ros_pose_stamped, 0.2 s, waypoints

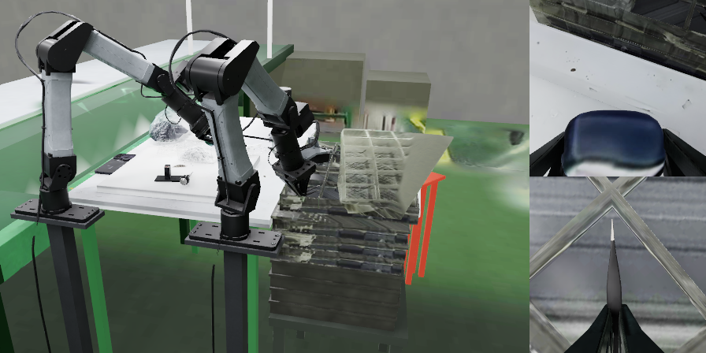R 234 -332 46, 29 -22 -93, -60 -80 0, 9. L 327 -78 140, 31 -64 -70, -90 -44 1, 65. Camera -901 -545 552, 89 25 -37, 27 -96 1
right_pose: {position: {x: 0.2340, y: -0.3317, z: 0.0456}, orientation: {x: 0.932, y: -0.314, z: 0.174, w: 0.058}}
right_gripper: {position: 0.0086}
left_pose: {position: {x: 0.3274, y: -0.0776, z: 0.1396}, orientation: {x: 0.785, y: -0.485, z: 0.323, w: 0.208}}
left_gripper: {position: 0.0651}

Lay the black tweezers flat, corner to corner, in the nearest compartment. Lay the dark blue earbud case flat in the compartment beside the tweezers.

right_pose: {position: {x: 0.2344, y: -0.3328, z: 0.0458}, orientation: {x: 0.932, y: -0.313, z: 0.176, w: 0.056}}
right_gripper: {position: 0.0212}
left_pose: {position: {x: 0.3279, y: -0.0779, z: 0.1388}, orientation: {x: 0.786, y: -0.487, z: 0.321, w: 0.207}}
left_gripper: {position: 0.0240}
